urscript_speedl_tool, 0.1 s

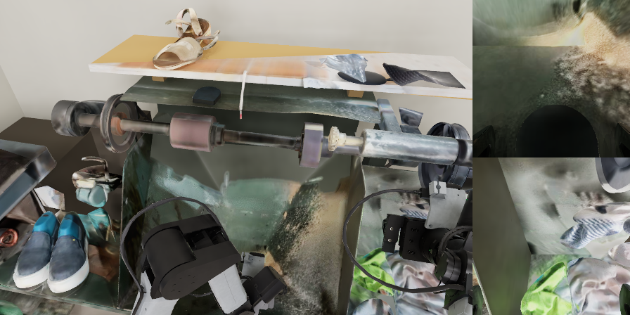R 341 463 370, 14 56 82, 99 1 -17, 98. L 46 813 453, 10 71 70, 99 0 -15, 86. Camera 776, 0 62 78, 100 -1 0

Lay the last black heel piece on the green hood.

speedl(in_tool([0.000, 0.000, 0.000, 0.00, 0.00, 0.00]), a=5) # right
rq_move(0) # right
speedl(in_tool([-0.007, -0.010, 0.006, 0.06, -0.09, 0.06]), a=5) # left
rq_move(48) # left
